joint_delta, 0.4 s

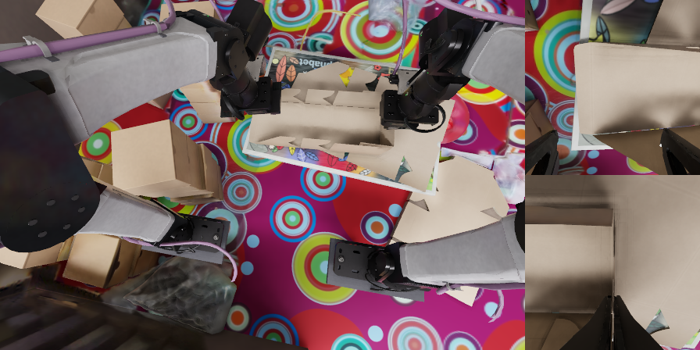R joints 1 104 68 -52 0 0, 321 -222 252, 1 0 -100, 3 -100 0, 2. L joints -21 98 64 -46 7 -28, 308 89 275, 12 -18 -98, 9 -98 19, 82. Camera 62 2 756, 19 10 -98, 16 -98 -8

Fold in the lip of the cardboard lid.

R500500500500500500498 L544622492583576583501
